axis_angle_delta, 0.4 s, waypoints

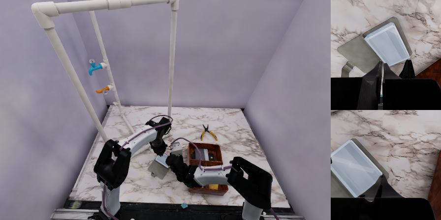R 296 18 37, 84 20 -50, 26 -96 5, 0. L 309 96 76, 17 0 -99, 50 -86 8, 0. Camera -85 68 834, 71 0 -71, 2 -100 1

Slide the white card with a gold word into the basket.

right position: 1.0 0.6 1.4; rotation: 0.66 -0.52 -0.54 3.8
left position: 1.2 -1.5 -1.0; rotation: -0.05 0.37 0.93 24.8
